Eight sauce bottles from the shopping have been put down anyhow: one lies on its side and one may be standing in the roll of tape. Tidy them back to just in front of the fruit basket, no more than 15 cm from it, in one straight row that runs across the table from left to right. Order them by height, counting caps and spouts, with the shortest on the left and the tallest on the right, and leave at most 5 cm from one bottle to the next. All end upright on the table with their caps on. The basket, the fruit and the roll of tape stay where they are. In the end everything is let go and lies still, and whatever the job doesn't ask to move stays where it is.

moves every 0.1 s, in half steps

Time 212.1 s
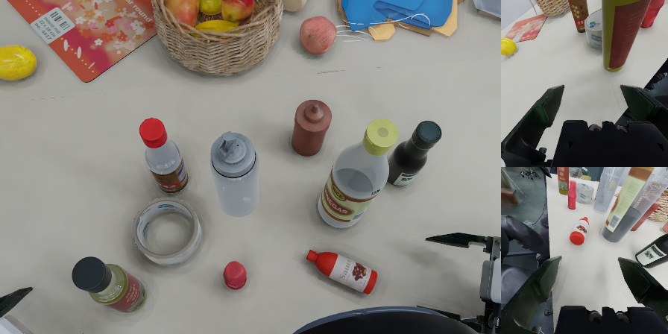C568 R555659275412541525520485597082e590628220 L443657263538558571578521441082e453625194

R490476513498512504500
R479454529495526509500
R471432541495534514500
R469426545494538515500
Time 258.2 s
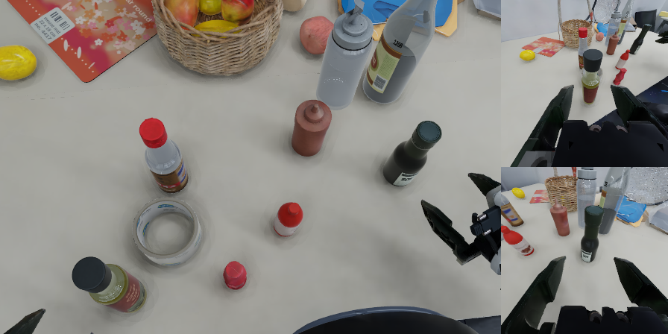C568 R561645301456541580587500549070e598592241 L456628258534541585593497464053e463613179

R517528479495498497500
R516528478495498497500 Le496488498
R517528476494498495500 Le496486498
R516528478492498496500
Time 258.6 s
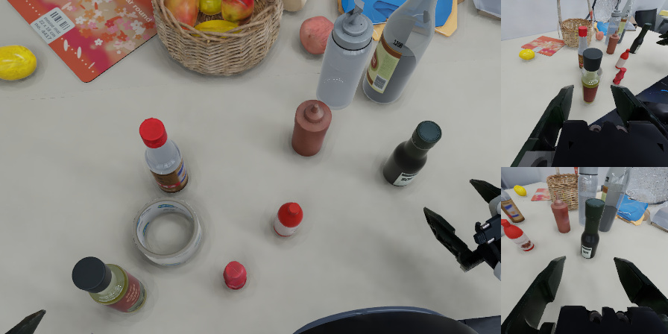C568 R562647299454541579586499550070e599593240 L456629258534542584593497464053e463611179

R514524482492498496500
R513520485495500497500
R513518487495502497500
R512518486495502497500
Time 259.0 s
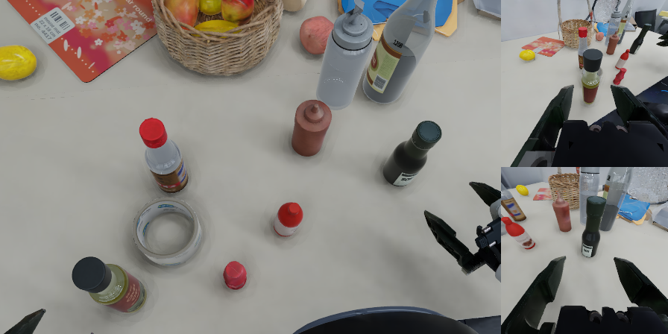C568 R562647299453540579586500551070e599593240 L456628258534541585593497464053e463611179

R513518487494502495500
R513518487494502495500
R508514491495502497500
R505508494
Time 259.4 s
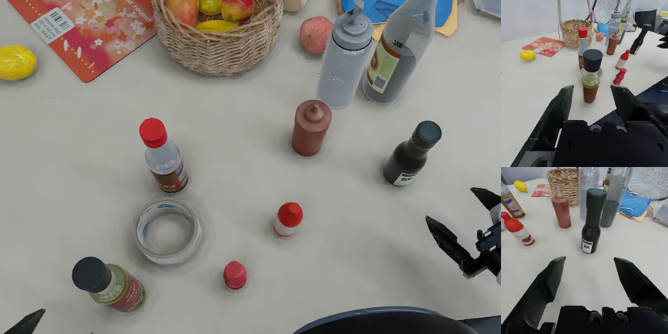C568 R563649297454543578586500551070e599593240 L456628258534541585593497464053e463611179

R505506496
R503504498
hold
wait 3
L509510521
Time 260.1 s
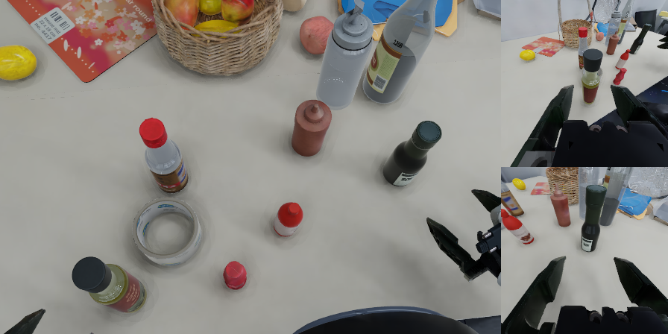C568 R563649297454544578586500551070e599593240 L456629259533541585593498465053e462611179

L518518539
L519516534
L519518528
L518516529
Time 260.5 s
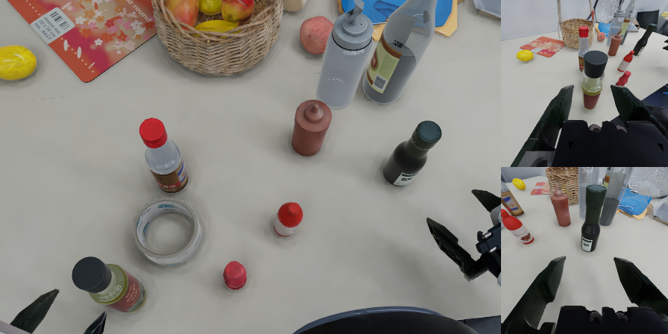C568 R563649297454544578586500551070e599593240 L459631264533541585594497465053e459613182

L520516532
L513514520
L511512517
L511510517e484494512
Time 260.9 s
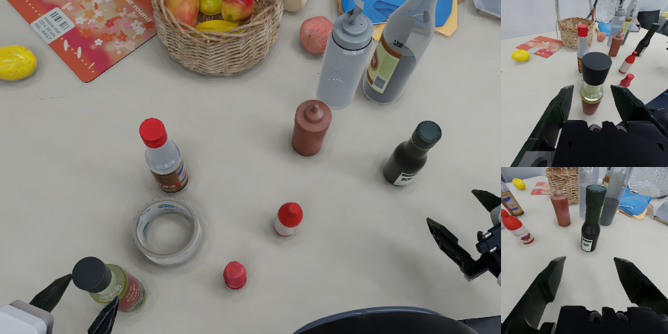C568 R563649297454544578586500551070e599593240 L461633268533541585594496465053e456614185

L511508517e483494514
L511506517
L508504517
L508504517
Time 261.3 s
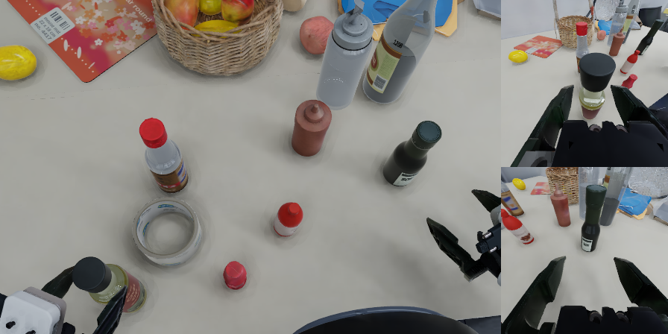C568 R563649297454544578586500551070e599593240 L462635271533542585593498464053e454614187

L507506512
L505504509
L504502505
hold
